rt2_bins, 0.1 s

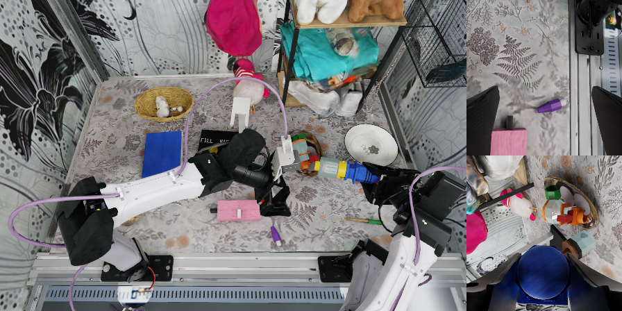R 212 -323 185, 83 3 -55, -55 7 -83, 42. L 150 -104 174, -12 -87 -47, -96 -2 28, 89. Camera -117 6 852, 50 3 -86, 1 -100 -3

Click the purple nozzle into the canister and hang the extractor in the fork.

0 128 128 128 128 128 128 255 125 130 122 141 114 105 1
